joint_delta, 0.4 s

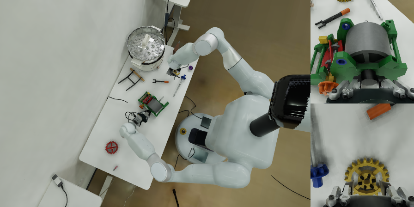R joints 43 68 -146 79 70 -19 -26, 453 -418 25, -5 -25 -97, 98 -20 0, 50. L joints -1 -67 56 -44 -27 -17 69, 527 15 51, -22 -67 -71, -93 37 -7, 28. Camera 390 213 1336, 9 -21 -97, -93 -37 0

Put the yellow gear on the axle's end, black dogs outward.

R485499503488501503503501 L500500500500500500500472
